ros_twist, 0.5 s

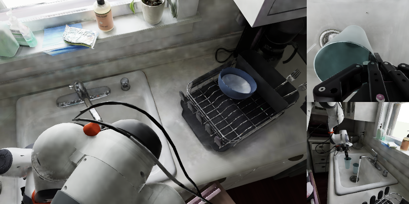R 470 206 17, 12 -18 -98, 34 93 -13, 4. Camera 53 27 993, 41 -27 -87, -55 -83 0

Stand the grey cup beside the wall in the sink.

twist: {linear: {x: -0.002, y: -0.001, z: -0.116}, angular: {x: 0.00, y: -0.01, z: 0.00}}
gripper: {position: 0.000}
